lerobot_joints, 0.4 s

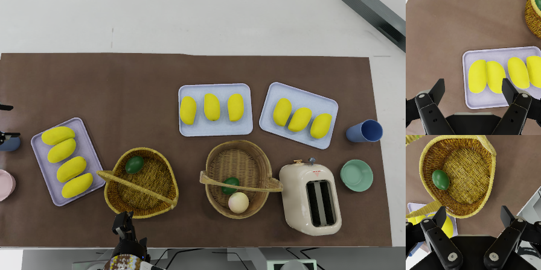R joints 47 5 19 -107 -17 125 143, 295 170 212, 31 13 -94, -87 -36 -33, 87. L joints -1 9 22 -98 -29 103 99, 595 548 210, 13 -40 -91, -93 -37 2, 87. Camera 454 -4 851, 16 -2 -99, 0 -100 2
{"right_j1.pos": 47.1, "right_j2.pos": 4.8, "right_j3.pos": 19.5, "right_j4.pos": -106.9, "right_j5.pos": -17.5, "right_j6.pos": 124.6, "right_j7.pos": 142.8, "right_grip.pos": 100, "left_j1.pos": -1.4, "left_j2.pos": 9.1, "left_j3.pos": 22.3, "left_j4.pos": -97.7, "left_j5.pos": -29.1, "left_j6.pos": 102.8, "left_j7.pos": 99.5, "left_grip.pos": 99}

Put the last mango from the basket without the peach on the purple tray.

{"right_j1.pos": 47.1, "right_j2.pos": 4.7, "right_j3.pos": 19.5, "right_j4.pos": -107.0, "right_j5.pos": -17.5, "right_j6.pos": 124.6, "right_j7.pos": 142.8, "right_grip.pos": 100, "left_j1.pos": -1.5, "left_j2.pos": 8.5, "left_j3.pos": 22.3, "left_j4.pos": -98.4, "left_j5.pos": -29.2, "left_j6.pos": 103.0, "left_j7.pos": 99.7, "left_grip.pos": 100}
